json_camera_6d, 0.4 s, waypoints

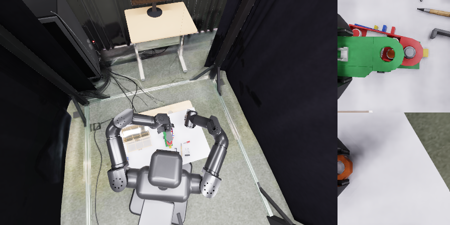R 187 115 1320, -2 39 92, -25 89 -38, 35. L -23 153 1185, -3 38 92, -98 18 -11, 62. Camera 1294, 2 -38 -92
{"right": {"position": [0.187, 0.115, 1.320], "rotation": [0.969, 0.233, -0.078, -0.245, 0.893, -0.378], "gripper": 0.035}, "left": {"position": [-0.023, 0.153, 1.185], "rotation": [0.208, 0.906, -0.368, -0.978, 0.181, -0.106], "gripper": 0.062}}

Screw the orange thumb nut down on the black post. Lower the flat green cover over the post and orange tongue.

{"right": {"position": [0.187, 0.115, 1.320], "rotation": [0.969, 0.234, -0.077, -0.246, 0.893, -0.378], "gripper": 0.000}, "left": {"position": [-0.019, 0.153, 1.185], "rotation": [0.220, 0.903, -0.368, -0.975, 0.195, -0.104], "gripper": 0.021}}
